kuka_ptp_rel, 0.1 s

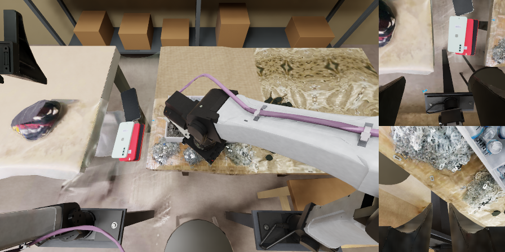R joints 53 105 74 -58 4 4, 189 -66 70, 7 -2 -100, 75 -66 7, 21. L joints 11 86 110 -86 6 10, 279 339 317, 47 -1 -88, -2 -100 0, 87. Camera 50 -3 571, 43 1 -90, 1 -100 -1

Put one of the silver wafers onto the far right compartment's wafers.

R: PTP_REL {A1 -0.19, A2 0.38, A3 -0.45, A4 0.74, A5 -0.34, A6 -0.58}
R: GRIP(20.9)
